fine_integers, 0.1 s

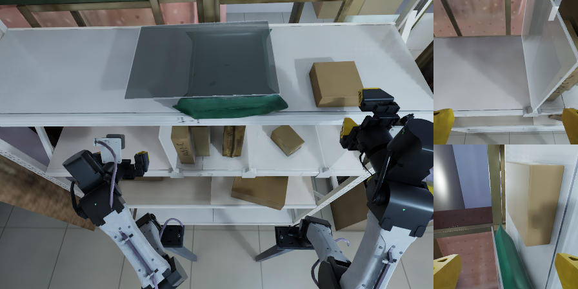R 222 -289 506, 98 3 -20, -20 -1 -98, 80. L 195 324 313, 84 -1 -55, -1 -100 1, 94. Camera -127 23 961, 48 3 -87, 2 -100 -2
22225,-28888,50631,-13771,13259,-10868,7989,19529,32422,31339,27542,-90,14869,9398

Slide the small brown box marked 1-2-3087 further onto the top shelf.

done
